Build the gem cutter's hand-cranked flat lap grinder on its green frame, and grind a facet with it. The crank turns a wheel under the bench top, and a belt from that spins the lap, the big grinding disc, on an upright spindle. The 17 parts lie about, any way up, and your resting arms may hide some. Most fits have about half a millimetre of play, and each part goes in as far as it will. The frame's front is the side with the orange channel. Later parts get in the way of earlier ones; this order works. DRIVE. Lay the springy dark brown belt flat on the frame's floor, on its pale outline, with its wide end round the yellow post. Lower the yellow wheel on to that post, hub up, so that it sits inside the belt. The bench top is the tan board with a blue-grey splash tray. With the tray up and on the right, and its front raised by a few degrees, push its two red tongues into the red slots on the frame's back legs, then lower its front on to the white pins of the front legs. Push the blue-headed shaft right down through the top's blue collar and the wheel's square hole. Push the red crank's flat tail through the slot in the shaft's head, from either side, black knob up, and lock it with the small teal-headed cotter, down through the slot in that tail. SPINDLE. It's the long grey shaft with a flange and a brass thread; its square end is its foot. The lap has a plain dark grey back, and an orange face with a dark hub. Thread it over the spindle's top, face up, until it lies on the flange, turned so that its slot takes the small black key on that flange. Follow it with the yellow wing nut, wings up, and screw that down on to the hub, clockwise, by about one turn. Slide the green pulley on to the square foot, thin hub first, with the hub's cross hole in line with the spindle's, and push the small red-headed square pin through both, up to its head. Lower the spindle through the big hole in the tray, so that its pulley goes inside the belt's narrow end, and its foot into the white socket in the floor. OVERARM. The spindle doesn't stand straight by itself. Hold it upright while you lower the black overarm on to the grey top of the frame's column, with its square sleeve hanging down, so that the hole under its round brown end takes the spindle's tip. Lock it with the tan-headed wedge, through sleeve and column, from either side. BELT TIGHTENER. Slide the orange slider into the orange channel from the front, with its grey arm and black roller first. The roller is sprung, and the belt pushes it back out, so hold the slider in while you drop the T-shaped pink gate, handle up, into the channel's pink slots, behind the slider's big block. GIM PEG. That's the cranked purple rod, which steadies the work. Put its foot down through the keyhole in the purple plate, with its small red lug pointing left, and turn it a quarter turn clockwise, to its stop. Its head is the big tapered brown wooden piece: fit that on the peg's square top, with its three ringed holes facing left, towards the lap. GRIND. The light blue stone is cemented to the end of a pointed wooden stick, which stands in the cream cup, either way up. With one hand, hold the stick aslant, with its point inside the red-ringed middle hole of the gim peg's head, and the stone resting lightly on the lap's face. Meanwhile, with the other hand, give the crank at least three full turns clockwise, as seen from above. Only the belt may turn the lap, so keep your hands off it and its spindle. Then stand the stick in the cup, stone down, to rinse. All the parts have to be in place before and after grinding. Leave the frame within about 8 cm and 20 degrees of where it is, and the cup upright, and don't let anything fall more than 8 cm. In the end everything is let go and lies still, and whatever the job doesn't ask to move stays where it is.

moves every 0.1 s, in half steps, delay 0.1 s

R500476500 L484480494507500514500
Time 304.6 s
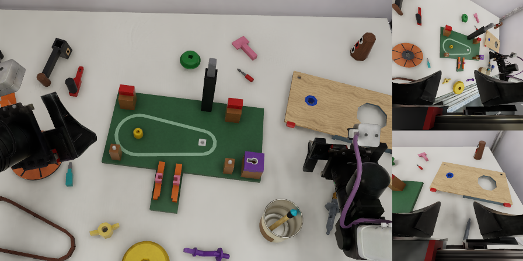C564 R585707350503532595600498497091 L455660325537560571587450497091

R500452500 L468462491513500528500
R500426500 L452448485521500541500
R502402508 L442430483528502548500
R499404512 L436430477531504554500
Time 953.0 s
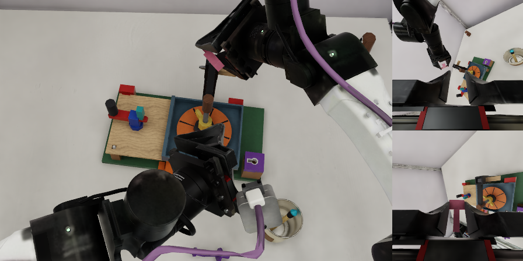C564 R511645363447559561563576482041 L515634315572517567534575444041

R532452401482526517490 L495488497501500491500
R536454392481526518490 L499496497
R538460393481528518490 L503504499
R539470401481528518490 L503508499
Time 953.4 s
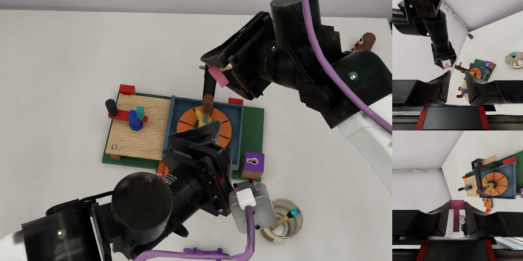C564 R513641349449561560555577468041 L514632315573513567538574445041

R533478428484524513490 L503506499
R531492443488520511490 L503504499
R528500454489518509490 L503504499
R528508454490516508490 L503504499
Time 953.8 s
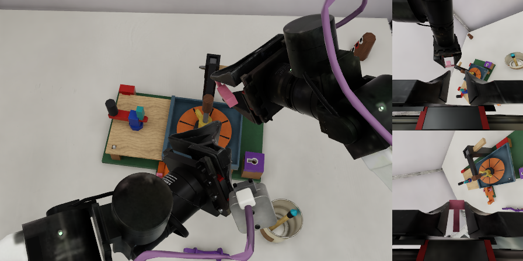C564 R516641341452564560547577456041 L514632315573513567538574445041

R524496456494514508490 L503504499
R523486462497512508490 L503504499
R522486467500512507490 L502504501
R520488470498510506490 L502504501
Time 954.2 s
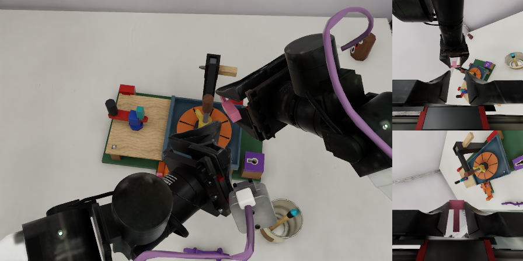C564 R518643336453565559543576451041 L514632315573513567538574445041

R520494470499510504490 L502504501
R519490472499508504490 L502504501
R518490473499508504490 L502504501
R516484479502506504490
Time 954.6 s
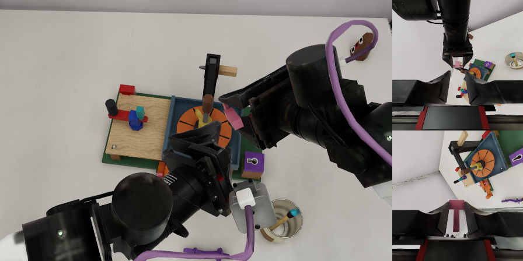C564 R519644333454566559540575447041 L514632315573513567538574445041

R516484484503504502490
R514486486
R513486487
R513486487
